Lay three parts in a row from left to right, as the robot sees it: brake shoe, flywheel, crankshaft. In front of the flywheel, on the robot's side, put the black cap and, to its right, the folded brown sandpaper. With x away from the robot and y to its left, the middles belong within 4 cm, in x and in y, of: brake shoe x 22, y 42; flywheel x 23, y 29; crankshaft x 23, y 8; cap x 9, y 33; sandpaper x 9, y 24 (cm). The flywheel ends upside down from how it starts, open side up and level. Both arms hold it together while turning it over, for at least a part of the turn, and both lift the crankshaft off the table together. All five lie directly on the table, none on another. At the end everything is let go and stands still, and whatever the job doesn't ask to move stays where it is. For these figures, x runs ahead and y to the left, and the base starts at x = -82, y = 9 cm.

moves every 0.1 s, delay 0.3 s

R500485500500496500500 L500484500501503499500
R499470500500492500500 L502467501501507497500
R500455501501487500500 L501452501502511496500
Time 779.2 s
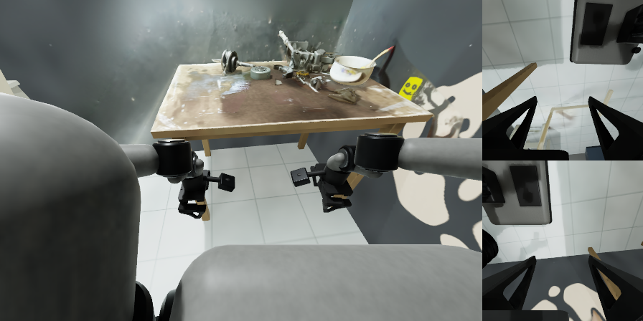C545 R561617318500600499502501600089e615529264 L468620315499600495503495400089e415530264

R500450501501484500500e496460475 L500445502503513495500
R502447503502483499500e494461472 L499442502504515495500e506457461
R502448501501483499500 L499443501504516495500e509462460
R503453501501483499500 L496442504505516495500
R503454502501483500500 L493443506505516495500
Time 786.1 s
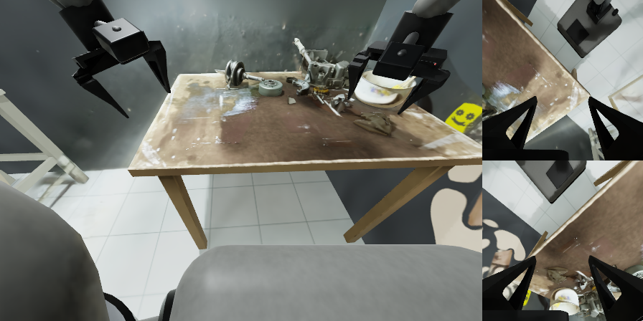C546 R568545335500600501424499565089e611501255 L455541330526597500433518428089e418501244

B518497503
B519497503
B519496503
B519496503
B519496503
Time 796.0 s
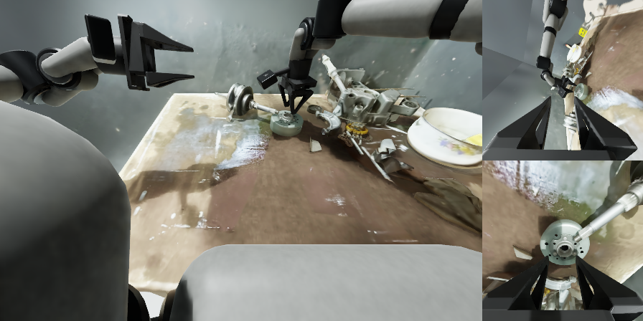C545 R537568370500600499476501597045e579503291 L478524334598513512493590456040e414510252

R499503501
R499505501
R499506501
R500506501
R501508501
R501508501
R502508501
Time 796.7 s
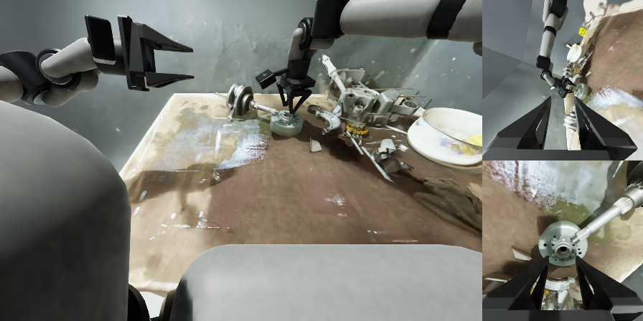C545 R536568371500600500475500597045e578503291 L478524334598513512494590456040e414510252

R502507501
R502508501e496499501
R502509501e496499501
R501508499
R499504500
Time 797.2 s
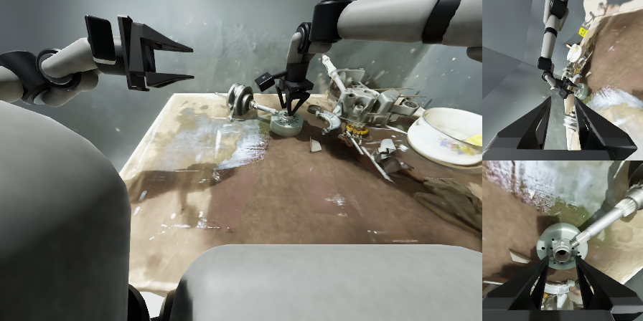C545 R536571372499600500475500597045e578504292 L478524334598513512494590456040e414510252

R500505500
R500506500
R500506499
R501508499
R501509499
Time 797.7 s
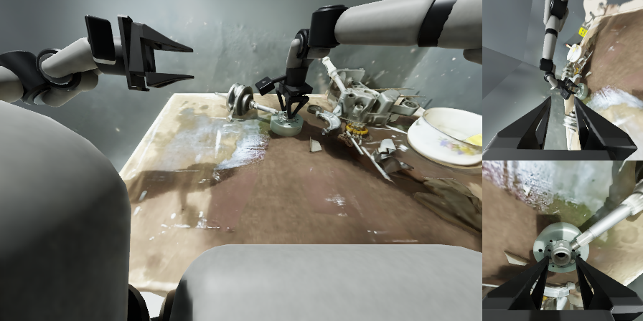C545 R536573372500600500475500597045e577504292 L478524334598513512494590456040e414510252

R501508498
R501508498
R502508499
R502508499
R500500500500500500500
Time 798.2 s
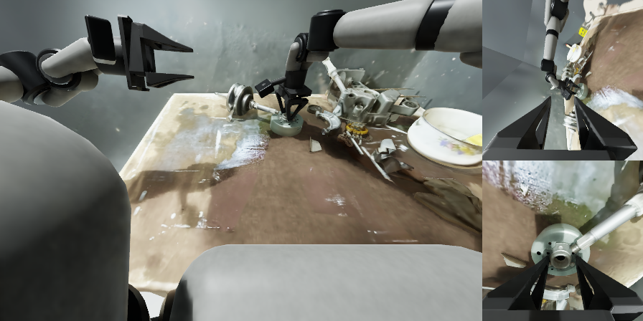C545 R536575372500600500475499597045e577505293 L478524334598513512494590456040e414510252

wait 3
R501501500500500500460
R500501500500500500460
R501501500500500500469
R501501500500500500469
R500501500500500500469
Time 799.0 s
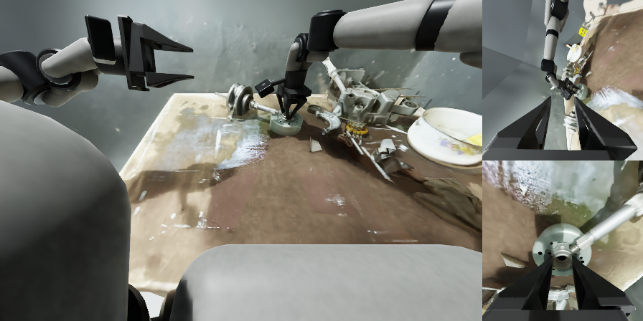C545 R536575372499600501475499597032e577505293 L478524334598513512494590456040e414510252

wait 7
R501499497 L504501502502500496500
R503497495 L508501503503501493500
R504496490 L510502503502502491500
R506496487 L510500502502502491500
R508497483 L509499502503501492500
R509496482 L508499502503501492500
